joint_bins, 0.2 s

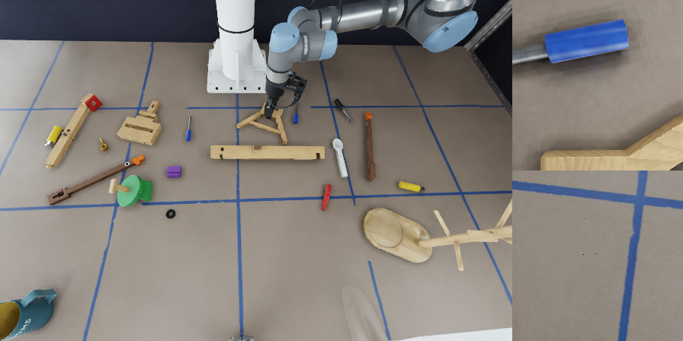R joints 85 -94 97 -92 134 -2, 459 -785 193, -7 1 -100, 11 -99 -2, 35. L joints -12 -115 -106 -95 -97 -147, 238 134 20, 0 -1 -100, 91 -42 1, 58. Camera 807 5 703, -41 7 -91, 6 100 5

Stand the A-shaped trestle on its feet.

128 128 128 128 128 128 104 128 128 128 127 127 128 53
